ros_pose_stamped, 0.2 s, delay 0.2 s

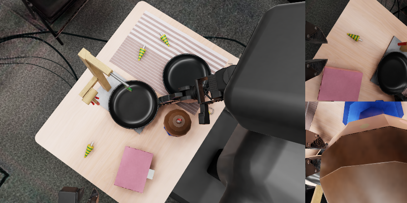R 256 -41 40, 61 52 -60, 47 38 80, 17. L 267 373 205, 22 -37 -90, -87 -50 0, 33. Camera 162 154 1058, 12 -17 -98, -83 -56 0
right_pose: {position: {x: 0.2560, y: -0.0414, z: 0.0403}, orientation: {x: 0.380, y: 0.811, z: 0.405, w: 0.184}}
right_gripper: {position: 0.0171}
left_pose: {position: {x: 0.2666, y: 0.3727, z: 0.2046}, orientation: {x: 0.845, y: -0.488, z: 0.191, w: 0.108}}
left_gripper: {position: 0.0334}

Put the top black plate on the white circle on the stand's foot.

right_pose: {position: {x: 0.2558, y: -0.0425, z: 0.0401}, orientation: {x: 0.378, y: 0.811, z: 0.406, w: 0.187}}
right_gripper: {position: 0.0239}
left_pose: {position: {x: 0.2667, y: 0.3728, z: 0.2047}, orientation: {x: 0.845, y: -0.487, z: 0.192, w: 0.108}}
left_gripper: {position: 0.0339}
